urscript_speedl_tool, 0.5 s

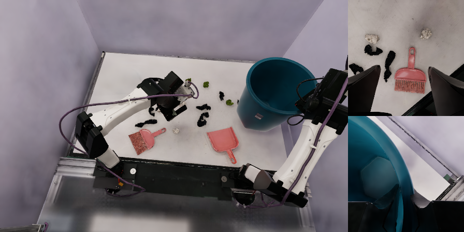R 488 587 347, 56 64 52, 61 10 -79, 10. L -17 764 422, 32 90 29, 52 9 -85, 74. Camera 947, 1 89 46, 100 -1 0

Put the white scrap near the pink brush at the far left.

speedl(in_tool([-0.013, 0.082, -0.003, -0.20, 0.02, 0.19]), a=5) # right
rq_move(255) # right
speedl(in_tool([-0.038, 0.025, 0.096, -0.22, -0.22, 0.38]), a=5) # left
rq_move(28) # left
